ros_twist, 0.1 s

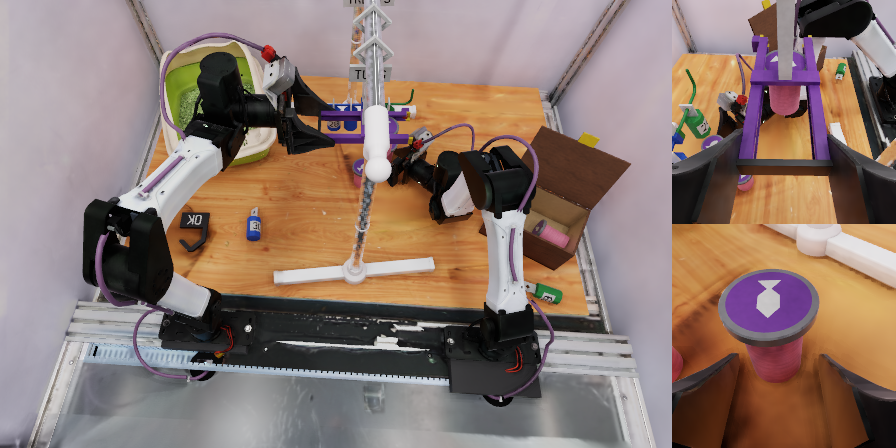R 480 -85 16, 67 74 -7, 74 -67 -1, 63. L 310 63 332, 5 -100 0, -100 -5 0, 64. Camera -193 27 921, 46 2 -89, 6 -100 1

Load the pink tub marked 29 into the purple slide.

right_twist: {linear: {x: 0.004, y: 0.000, z: 0.001}, angular: {x: 0.00, y: 0.00, z: 0.00}}
right_gripper: {position: 0.063}
left_twist: {linear: {x: 0.000, y: 0.000, z: 0.000}, angular: {x: 0.00, y: 0.00, z: 0.00}}
left_gripper: {position: 0.048}
